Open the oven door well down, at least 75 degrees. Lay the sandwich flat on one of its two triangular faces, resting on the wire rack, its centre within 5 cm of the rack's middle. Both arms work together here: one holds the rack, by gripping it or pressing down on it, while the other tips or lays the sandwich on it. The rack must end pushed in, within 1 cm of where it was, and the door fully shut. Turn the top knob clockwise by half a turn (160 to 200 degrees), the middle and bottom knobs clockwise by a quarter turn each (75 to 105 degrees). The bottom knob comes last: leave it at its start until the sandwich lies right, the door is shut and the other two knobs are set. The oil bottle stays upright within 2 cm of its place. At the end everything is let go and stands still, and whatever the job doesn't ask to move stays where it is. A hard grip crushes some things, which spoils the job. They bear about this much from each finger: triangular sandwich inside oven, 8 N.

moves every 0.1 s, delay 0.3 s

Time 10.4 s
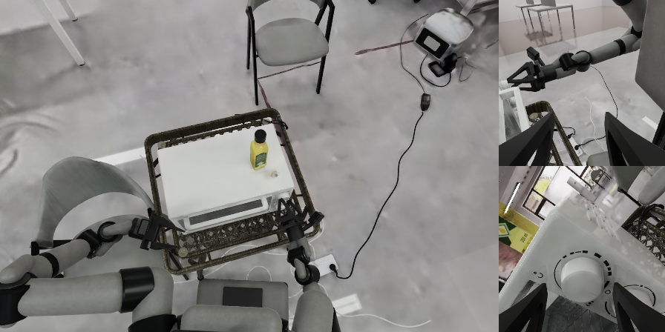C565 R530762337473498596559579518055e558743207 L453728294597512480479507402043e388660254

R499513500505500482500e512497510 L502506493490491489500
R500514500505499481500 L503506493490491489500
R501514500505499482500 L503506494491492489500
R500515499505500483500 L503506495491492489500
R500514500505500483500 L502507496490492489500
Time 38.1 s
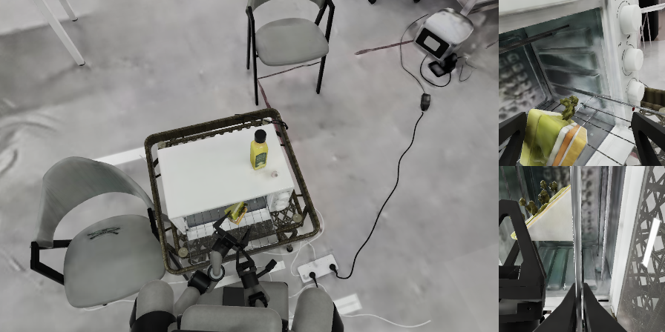C565 R490793302466499594497600500005e559741208 L493774323554500584582525448089e429745212

L502500493
L502500494
L501500496
L500500497
L500500498
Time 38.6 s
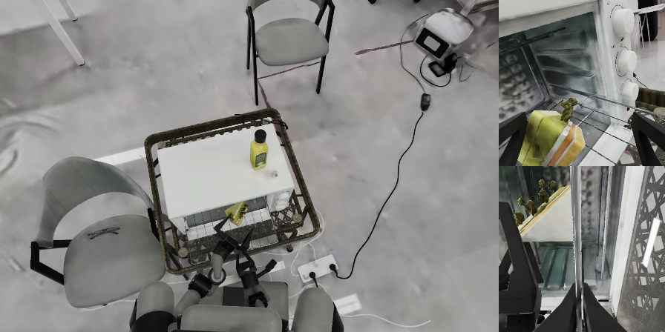C565 R490793302466499594497600500005e559741208 L494774321554500584582525448089e429745211

L500500498
hold
hold
hold
hold
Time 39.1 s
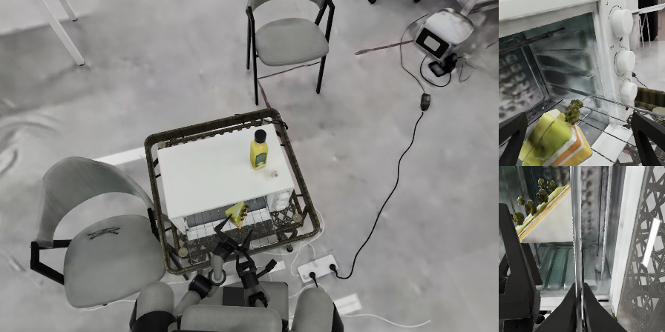C565 R490793302466499594497600500005e559741208 L494774320553500585582525448089e428744210

hold
L504498504497499503477
L508496508494498506477
L513492513491498508487
L514493518489497511500
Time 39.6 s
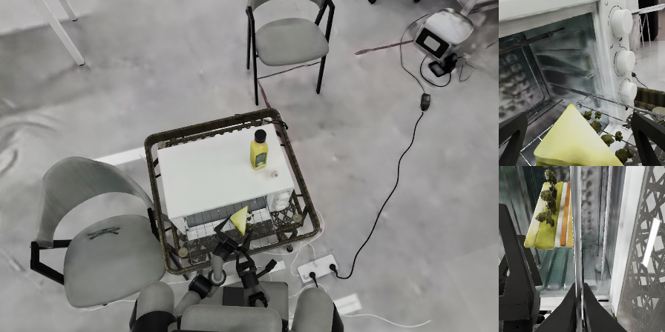C565 R490793302466499594497600500005e559741208 L495774320553502585582525448084e429744210

L517493520489497511500
L516492523489497511500
L514496523488497511500e515510531
L513497524489497511500
L504507524490498508500
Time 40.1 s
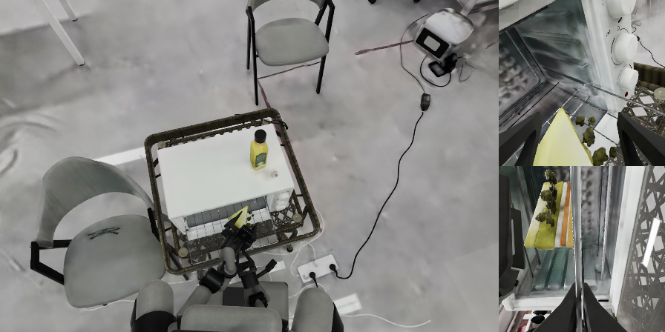C565 R490793302466499594497600500005e559741208 L501774325545528585579531447064e433746213

L498517522490500505500
L488517513492499503500
L487509503495499501500
L484502498
L482501493499499500500
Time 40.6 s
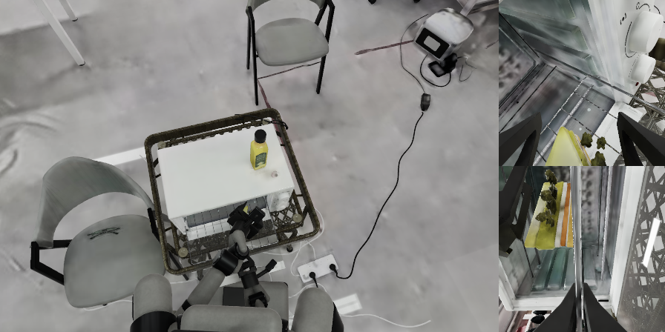C565 R490793302466499594497600500005e559741208 L503778334535550579576534444064e439750225

L482504490499499500500
L484503489499499499500
L481503490499498500500e484495490
L482502490e484494491
L481502491500498500500
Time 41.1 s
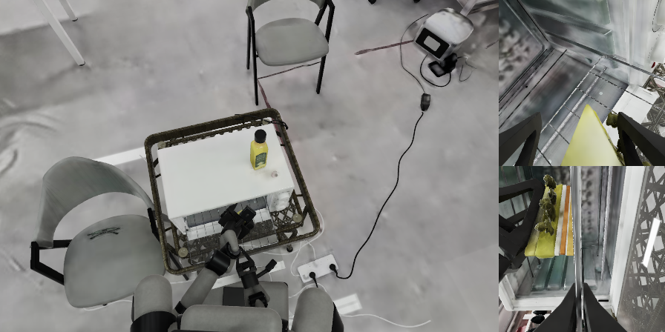C565 R490793302466499594497600500005e559741208 L494779333532553579578533446064e435749223

L480502492
L483502490499498499500
L483502491
L494498492503501498500e484493494
L503493494507503497500e483492496
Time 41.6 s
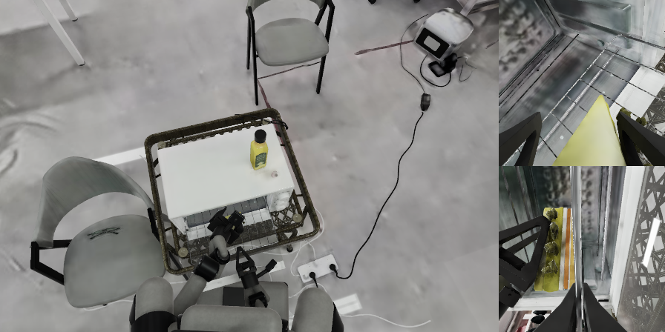C565 R490793302466499594497600500005e559741208 L485779329529553580579533449064e429746217

L508487494511506496500
L511483493514507494500
L507486488511508492525
L504489485508509490525
L501493486505509491514e474486499
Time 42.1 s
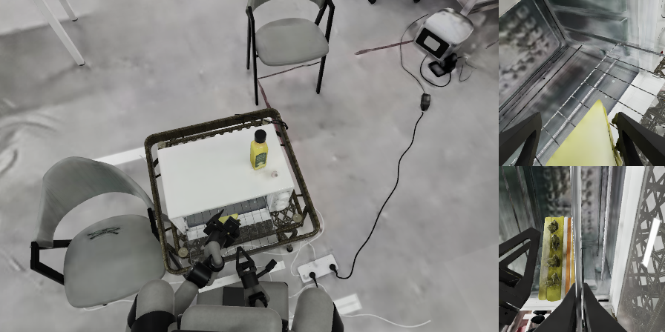C565 R490793302466499594497600500005e559741208 L484775326536541584579535449064e423743213

L503495488502508492500e474486506
L500499494501504497500
L498498501
L499499502
L499499502
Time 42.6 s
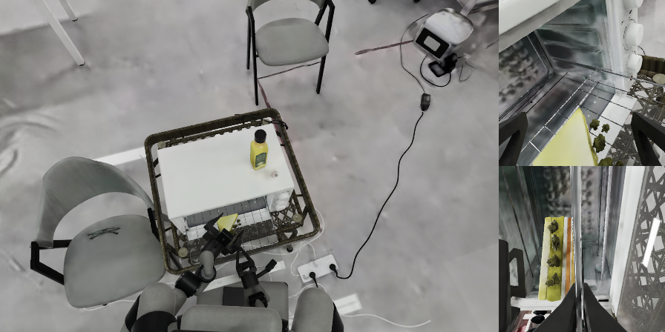C565 R490793302466499594497600500005e559741208 L486770319551527581577528442088e415737210

L499499502
L499499502
hold
hold
hold
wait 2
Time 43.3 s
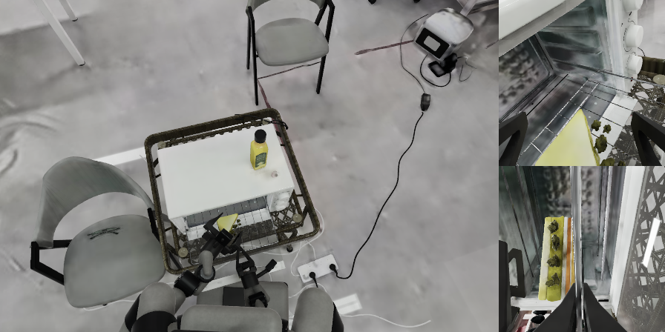C565 R490793302466499594497600500005e559742208 L486770319552526582576529442088e413736211

R499500506 L497500498501501498500
R497500512 L493501497501502497500
R496500516 L492503494500503498500
R495500514 L496505492499503498500e483489507
R495501513 L495505491500504497500e479487509
R495501515 L491504491501504497500
R495500516 L487501493502504497500
R495500517 L489503491501504496500
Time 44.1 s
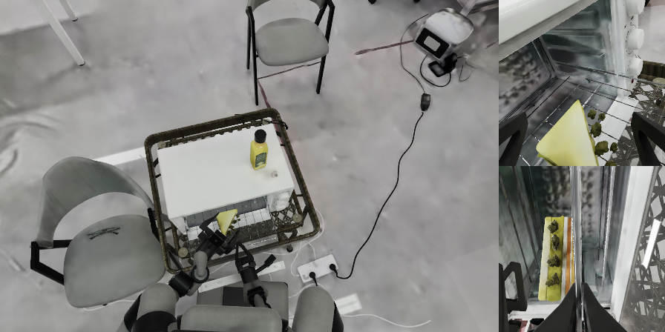C565 R489793307466499594498600501005e557743211 L483770318555522580576526441088e409734212

R497500511 L495506491499503498500e485488508
R497500511 L495505491499504498500e484487511
R496500512 L491502492501504496500
R495500515 L487502494502504497500
R496500515 L490504490500505496500e486487510
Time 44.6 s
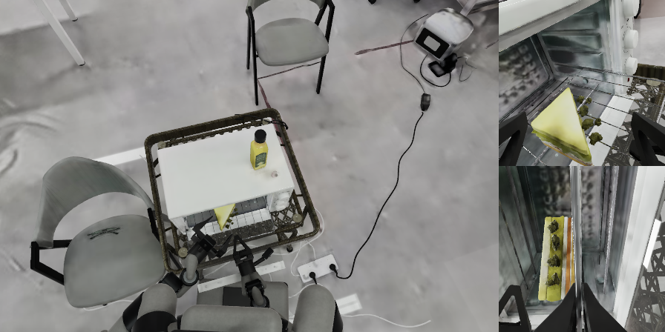C565 R487793312466499594498600501005e555745214 L477770315561516578574523437088e402728215

R496500514 L491504489500505496500e486486512
R496500515 L490505490500505497500
R496500517 L489502492501504496500
R496499518 L489503492501504496500
R496499518 L490503491501505496500e492491510
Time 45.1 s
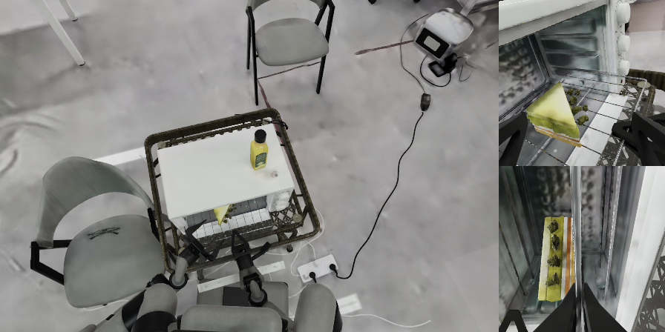C565 R485793318465499594498600500005e553746218 L471771312566509574572519433088e396722220

R498500513 L494503492500504498500e493492511
R497500513 L495502494500503499500
R496500515 L494499496501503498500
R496500518 L493502495501503498500
R497499519 L494503494501504498500
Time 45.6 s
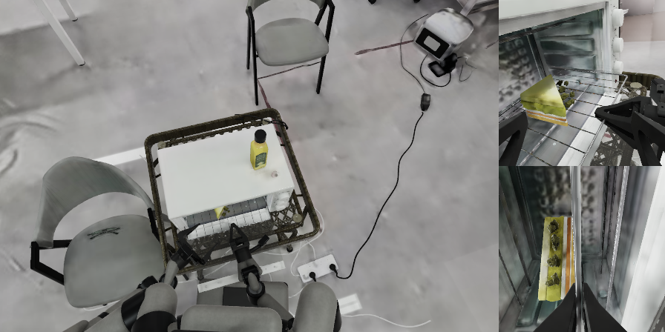C565 R484793324465499594498600501005e550748222 L465772309571504571569516430088e393719223

R498500513 L498501496501503498500e497497508
R498500513 Le497496509
R497500514 L502499500
R496499518
R498500514
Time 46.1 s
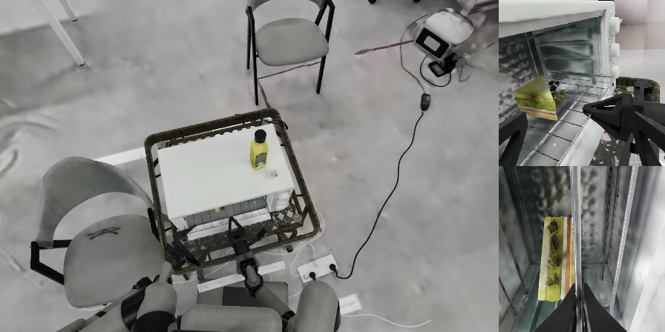C565 R482793330465498594498600501005e548749226 L462772308573500568567513427088e392718225

R498500513 L501501498
R498500514 L501501498
R498500517
R498501517
R498503514
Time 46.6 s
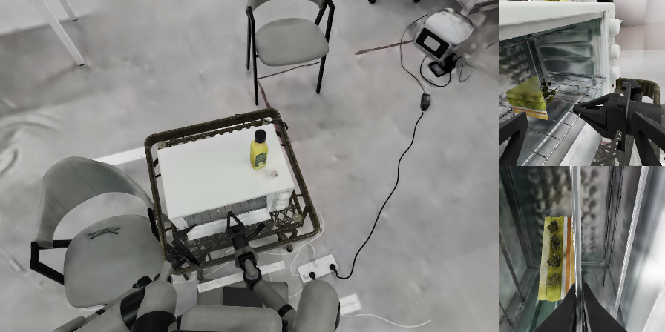C565 R481793335465498594498600501005e545749230 L462771308574499568567514427088e392717226

R498504512499500499496
R499503507
R500502505 Le498497504
R501502502499501500522 Le498497504
R501502502499501500522 L499499502
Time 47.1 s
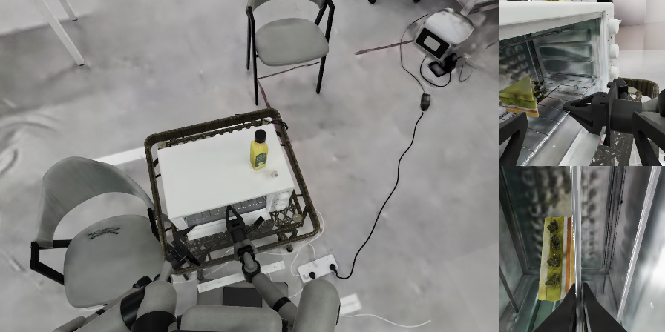C565 R480794341465498594499600501005e543750235 L463772308574500568567514427088e392717226

R501502502499501500517 L499498502
R501503501
R502504501
R502503501
R501503500
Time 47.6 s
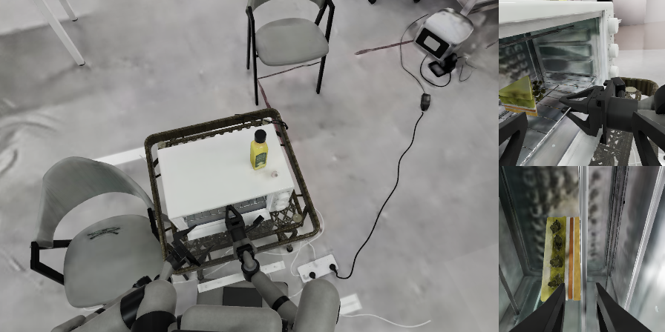C565 R479793342465498594498600502024e542750235 L463772308574500568567514427088e391717227

R500502499
hold
R502501495
R503501491
R504500489
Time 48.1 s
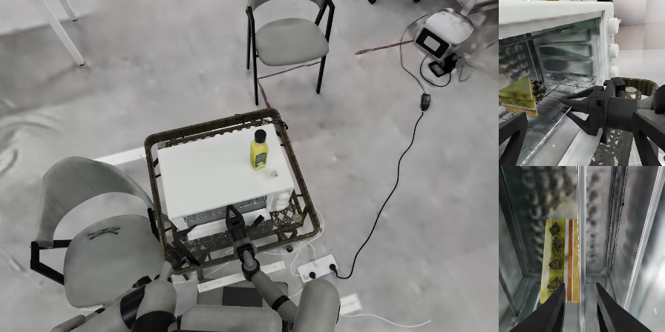C565 R480793342466498594499600501024e542750235 L463772308574500568567514427088e391717227

R505503489
R504502489
R503499490
R503499490
R503501490
R503500491
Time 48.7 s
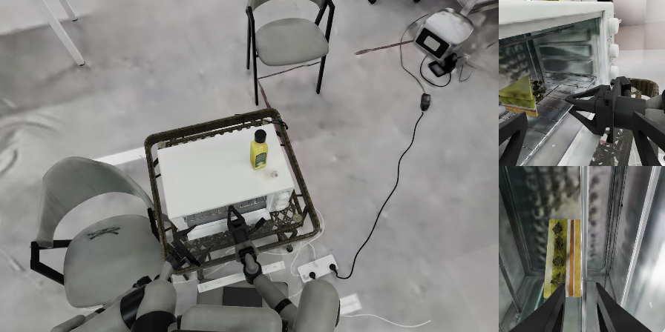C565 R481793340466498594499600502024e544750233 L463772308574500568567514427088e391717227

R502499492
R501500493
R501501494
R501499494
R502498493
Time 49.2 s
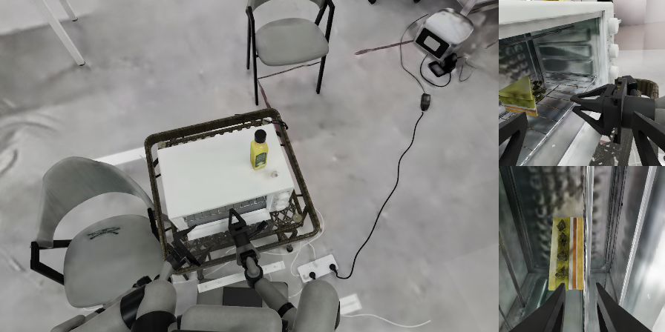C565 R483792337466498594499600502025e546749230 L463772308574500568567514427088e391717227

R502498493
R502500492
R501499493
R501499493
R502499493
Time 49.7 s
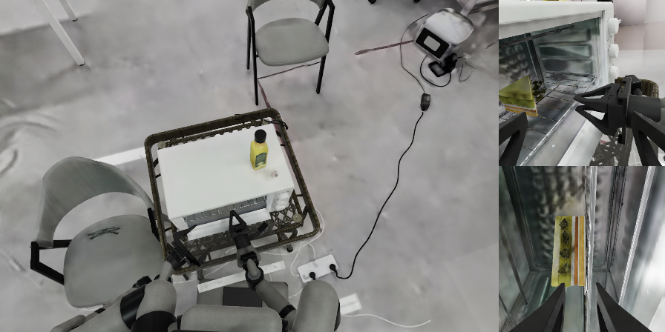C565 R483792335466498594499600502025e547749229 L463772308574500568567514427088e391717227

R502500492
R502500493
R500501495
R500501497
R500500497
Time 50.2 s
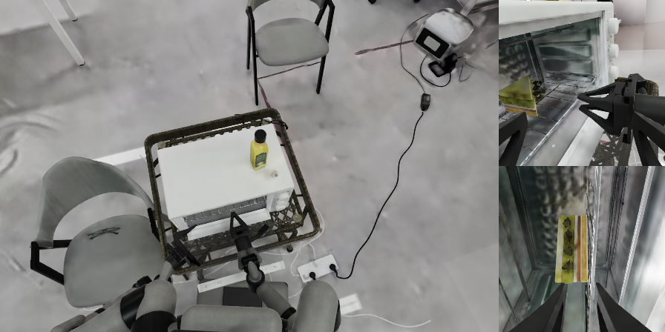C565 R484791333466498594499600502025e548749227 L463772308574500568567514427088e391717227

R500500497
R500501497
R500501498
hold
hold
hold
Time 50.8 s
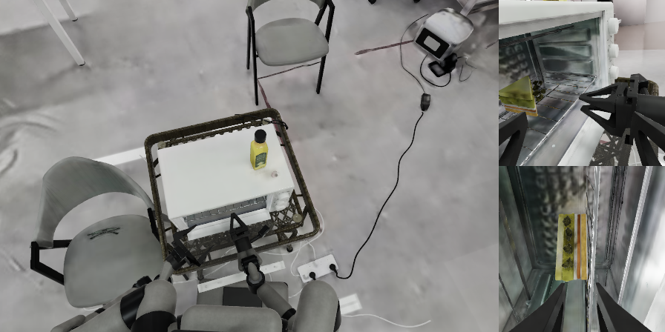C565 R484791332466498594499600502025e549749227 L463772308574500568567514427088e391717227

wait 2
R503499499501500498500 L501502495498499497460
R505498497501500497500 L502504489496498493460
R505500497501500497500 L502504491496498494460
R505500496501500496500 L501506490495498494480
R506499496501500495500 L502504489496498492500
R508499495501500495500 L504506485495498490500
